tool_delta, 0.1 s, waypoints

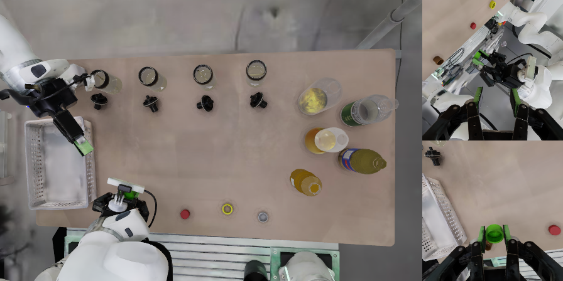R -322 692 -140, -17 93 32, 92 27 -28, 31. L -380 583 -14, 50 30 -81, 61 -79 8, 47. Camera 852, -14 99 1, 99 14 0

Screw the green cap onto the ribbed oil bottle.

R509495487505505500469 L501505499495496498499
